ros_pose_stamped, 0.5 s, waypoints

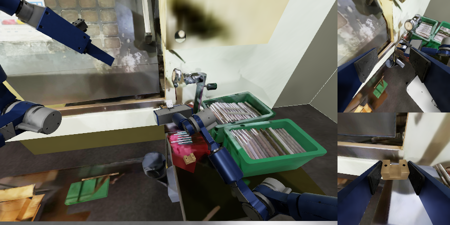R 693 15 113, 86 26 -43, 29 -96 1, 45. L 558 198 424, 53 -47 -71, -67 -74 0, 59. Base. Head 0 41. Camera 115 -3 588, 75 0 -66, 0 -100 0
right_pose: {position: {x: 0.6930, y: 0.0148, z: 0.1131}, orientation: {x: -0.837, y: -0.125, z: -0.527, w: 0.075}}
right_gripper: {position: 0.0454}
left_pose: {position: {x: 0.5582, y: 0.1977, z: 0.4238}, orientation: {x: 0.862, y: -0.332, z: 0.357, w: 0.136}}
left_gripper: {position: 0.0587}
base: {forward: 0.0000, left: 0.0000, turn_left: 0.000}
head: {pan: 0.000, tilt: 0.720}

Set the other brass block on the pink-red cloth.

right_pose: {position: {x: 0.6750, y: 0.0121, z: 0.1296}, orientation: {x: -0.839, y: -0.122, z: -0.524, w: 0.078}}
right_gripper: {position: 0.0000}
left_pose: {position: {x: 0.5582, y: 0.1978, z: 0.4238}, orientation: {x: 0.862, y: -0.332, z: 0.358, w: 0.137}}
left_gripper: {position: 0.0580}
head: {pan: 0.000, tilt: 0.718}
